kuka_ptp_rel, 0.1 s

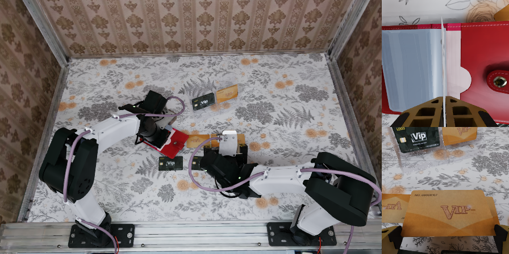R joints 61 87 34 4 48 41, 263 -86 76, 86 1 -50, 2 -100 1, 84. L joints -28 99 63 -38 1 6, 315 136 46, 22 -15 -96, -56 -83 0, 1. Camera -162 -1 947, 50 3 -86, 0 -100 -3

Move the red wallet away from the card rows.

R: GRIP(78.8)
L: PTP_REL {A1 0.14, A2 -0.21, A3 0.08, A4 -0.28, A5 -0.03, A6 -0.11}
L: GRIP(0.0)
